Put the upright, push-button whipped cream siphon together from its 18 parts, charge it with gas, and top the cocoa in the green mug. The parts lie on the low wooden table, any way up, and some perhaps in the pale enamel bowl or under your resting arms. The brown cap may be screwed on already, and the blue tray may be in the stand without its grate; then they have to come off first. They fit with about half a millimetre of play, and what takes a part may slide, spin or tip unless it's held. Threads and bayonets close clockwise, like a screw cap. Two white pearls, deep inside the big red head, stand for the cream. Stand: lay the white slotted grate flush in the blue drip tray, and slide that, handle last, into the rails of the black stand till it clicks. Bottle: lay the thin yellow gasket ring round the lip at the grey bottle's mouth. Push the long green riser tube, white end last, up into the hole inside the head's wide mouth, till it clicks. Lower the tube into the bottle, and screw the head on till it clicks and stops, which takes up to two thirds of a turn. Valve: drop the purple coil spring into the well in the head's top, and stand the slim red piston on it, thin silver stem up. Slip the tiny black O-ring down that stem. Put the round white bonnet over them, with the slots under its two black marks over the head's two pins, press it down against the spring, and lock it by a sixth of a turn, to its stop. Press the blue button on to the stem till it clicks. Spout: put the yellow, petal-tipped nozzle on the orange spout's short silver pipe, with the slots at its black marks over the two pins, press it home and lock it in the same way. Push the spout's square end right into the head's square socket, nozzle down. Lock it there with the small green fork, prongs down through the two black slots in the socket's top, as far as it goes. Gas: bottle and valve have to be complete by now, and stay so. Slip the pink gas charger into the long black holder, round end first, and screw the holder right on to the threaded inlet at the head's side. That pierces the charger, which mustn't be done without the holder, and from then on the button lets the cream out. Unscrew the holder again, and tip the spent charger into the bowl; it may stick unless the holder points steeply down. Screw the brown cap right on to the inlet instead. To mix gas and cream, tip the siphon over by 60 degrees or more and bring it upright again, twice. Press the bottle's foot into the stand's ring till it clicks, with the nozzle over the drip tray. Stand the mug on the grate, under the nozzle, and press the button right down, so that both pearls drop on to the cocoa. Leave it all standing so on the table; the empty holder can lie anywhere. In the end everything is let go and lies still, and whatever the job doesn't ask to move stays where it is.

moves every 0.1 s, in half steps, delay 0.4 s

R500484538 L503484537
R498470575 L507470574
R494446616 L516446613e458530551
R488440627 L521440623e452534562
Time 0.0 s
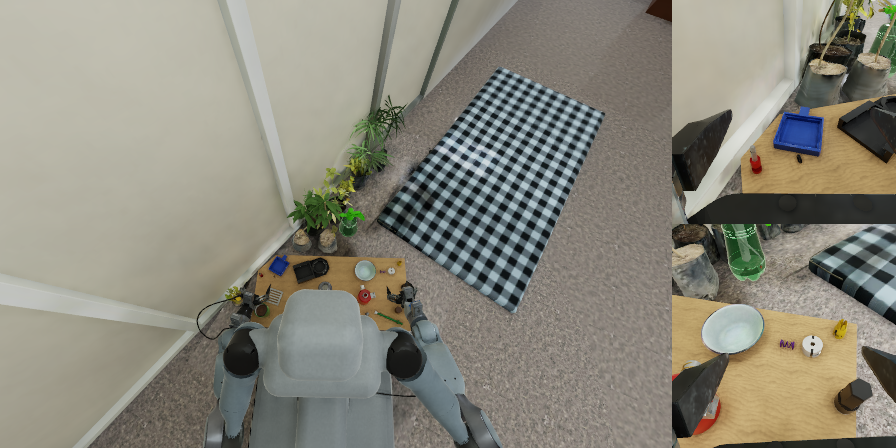C565 R576833328481557580597499524102e600743193 L412834333528526592596499472102e413765193

R485436622 L527436616
R483438608 L529438604
R484452581 L526450580
R487460565 L522458562
R486472548497500501500e524506554 L519468546496500501500
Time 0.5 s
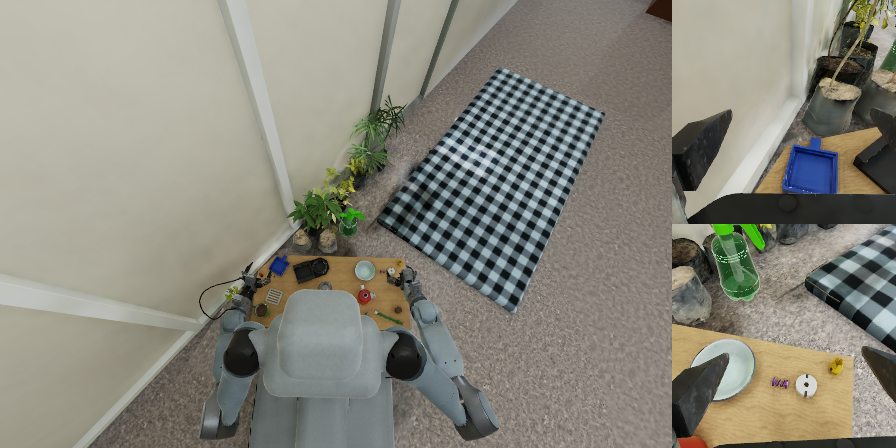C565 R575824351482558579597499523102e604751206 L414824356527527592596499472102e408771202

R488472544494502500500e531496559 L518468542493500502500
R488472538492502499500 L519466538491500501500
R484472535489500501500 L519470533487500502500
R485472533487502500500e526494563 L521468532483500501500
R485468533487504500500e534482570 L522464530483500501500
